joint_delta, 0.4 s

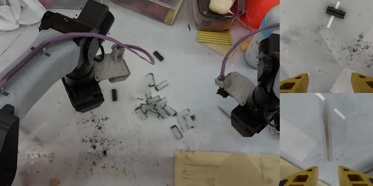R joints -10 98 59 -52 0 -50, 274 -280 43, -3 0 -100, 64 -77 -2, 24. L joints -25 112 84 -60 -2 42, 338 78 76, 5 1 -100, -92 -39 -6, 52. Camera -2 0 866, 39 -5 -92, -3 -100 4

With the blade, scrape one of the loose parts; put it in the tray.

R505497502501501479499 L447654656464520631494
